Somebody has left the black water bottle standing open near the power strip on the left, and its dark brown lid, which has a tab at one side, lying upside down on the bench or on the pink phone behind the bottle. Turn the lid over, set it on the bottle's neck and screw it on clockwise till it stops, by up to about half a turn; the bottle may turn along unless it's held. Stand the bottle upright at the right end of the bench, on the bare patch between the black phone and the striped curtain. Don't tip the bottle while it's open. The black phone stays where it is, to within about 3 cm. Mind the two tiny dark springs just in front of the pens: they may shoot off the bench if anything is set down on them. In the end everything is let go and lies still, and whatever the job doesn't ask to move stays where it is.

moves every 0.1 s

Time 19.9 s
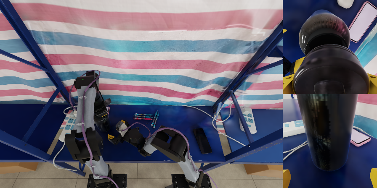C552 R460699341416517552553501585093 L446663352498599512452488587068

R485503509501499502500 L493499493
R476504515502499503500 L492497492
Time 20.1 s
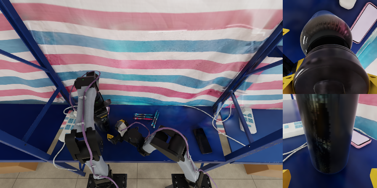C552 R458699343416516552553501585093 L446664351498599511451489587068

R471506518502499503500 L492496493501502501490
R472505516502499503500 L495495495
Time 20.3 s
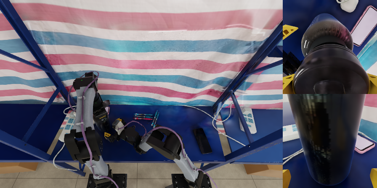C552 R453700346416513552553501585093 L445665350498599510451490587068

R478504513 L498499497500503500490
R483505510501499501500 L498503498499503500490
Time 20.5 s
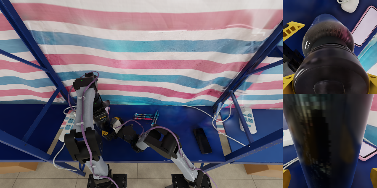C552 R450699348415510552553501585093 L445665350498600509451491587068

R485508508500499500500 L498508499497502500490
R483510509500499500500 L498513499495502499490
